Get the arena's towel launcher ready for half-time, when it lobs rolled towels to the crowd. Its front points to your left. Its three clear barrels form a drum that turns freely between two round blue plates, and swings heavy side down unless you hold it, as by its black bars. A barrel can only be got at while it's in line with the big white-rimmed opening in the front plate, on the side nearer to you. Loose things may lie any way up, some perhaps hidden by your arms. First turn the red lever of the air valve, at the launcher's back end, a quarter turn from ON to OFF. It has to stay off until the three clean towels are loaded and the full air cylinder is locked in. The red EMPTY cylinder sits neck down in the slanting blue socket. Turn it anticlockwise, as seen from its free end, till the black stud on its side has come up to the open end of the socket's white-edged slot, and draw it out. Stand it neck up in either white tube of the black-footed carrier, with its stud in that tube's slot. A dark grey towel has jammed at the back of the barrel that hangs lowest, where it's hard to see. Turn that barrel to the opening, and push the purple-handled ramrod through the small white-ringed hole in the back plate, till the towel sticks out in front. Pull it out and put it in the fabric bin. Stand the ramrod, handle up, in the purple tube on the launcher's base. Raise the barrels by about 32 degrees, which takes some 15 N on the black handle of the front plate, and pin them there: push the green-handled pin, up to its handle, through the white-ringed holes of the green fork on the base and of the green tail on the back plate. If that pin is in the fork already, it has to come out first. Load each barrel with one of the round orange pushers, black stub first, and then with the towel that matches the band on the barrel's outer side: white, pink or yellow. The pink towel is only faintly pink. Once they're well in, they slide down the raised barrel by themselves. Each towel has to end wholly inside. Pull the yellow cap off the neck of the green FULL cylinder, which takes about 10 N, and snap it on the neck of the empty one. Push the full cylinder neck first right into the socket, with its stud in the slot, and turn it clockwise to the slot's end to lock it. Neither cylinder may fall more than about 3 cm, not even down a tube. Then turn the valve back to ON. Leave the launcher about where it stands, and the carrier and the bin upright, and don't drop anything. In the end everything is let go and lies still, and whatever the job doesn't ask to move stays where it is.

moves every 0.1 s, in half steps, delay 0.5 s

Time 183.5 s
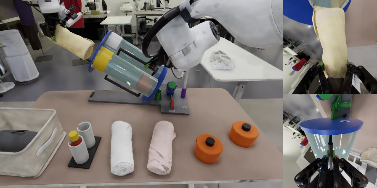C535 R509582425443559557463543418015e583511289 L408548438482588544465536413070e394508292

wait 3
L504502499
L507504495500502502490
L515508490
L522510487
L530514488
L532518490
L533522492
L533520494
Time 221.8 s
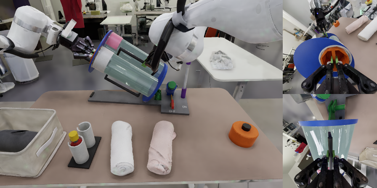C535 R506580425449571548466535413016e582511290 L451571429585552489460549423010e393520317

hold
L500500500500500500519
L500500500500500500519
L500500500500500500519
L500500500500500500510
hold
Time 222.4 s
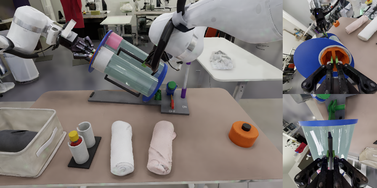C535 R506580425449571548466535413016e582511290 L451571429585552489460549423010e393520317

hold
hold
hold
hold
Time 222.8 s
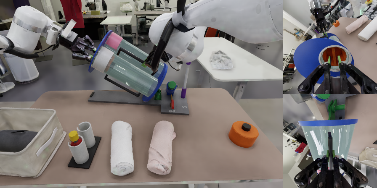C535 R506580425449571548466535413016e582511290 L451571429585552489460549423029e393520317

hold
hold
hold
L490494501
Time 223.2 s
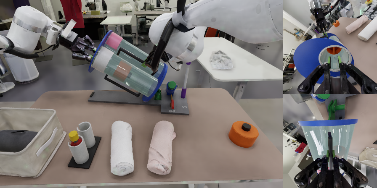C535 R506580425449571548466535413016e582511290 L451571429585552489460549423029e393520317

L477486503
L449468507
L428456510
L427454504501502506540
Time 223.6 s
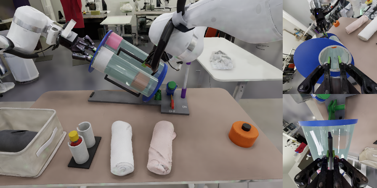C535 R506580425449571548466535413016e582511290 L451571429585552489460549423029e392520317

L444460496503504510540
L483472479505508521540
L505484466508512527540
L524492457510514532535
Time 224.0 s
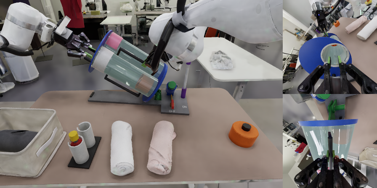C535 R506580425449571548466535413016e582511290 L444566430585551490461550423029e391520317

L528494457510512534526
L526498457512512534516
L528494457512512534507
L526496455512512534500
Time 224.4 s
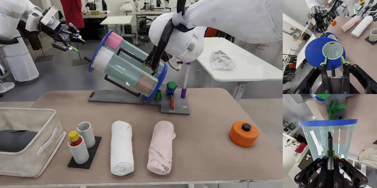C535 R506580425449571548466535413016e582511290 L435558427579560488452549427055e389519316

L526496457512512534500
L528506455510512532500
L528516453508514527500
L526536457506512519500
